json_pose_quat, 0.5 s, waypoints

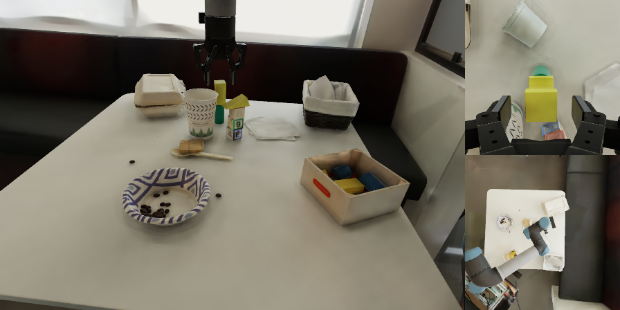R 656 -234 128, -1 0 -100, -71 -70 1, 55. Camera 226 386 355, 45 -72 -52, -84 -54 3
{"arm": {"position": [0.656, -0.234, 0.128], "rotation": [0.002, 0.922, -0.386, -0.002], "gripper": 0.055}}

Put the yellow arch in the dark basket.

{"arm": {"position": [0.656, -0.234, 0.125], "rotation": [0.002, 0.923, -0.385, -0.002]}}
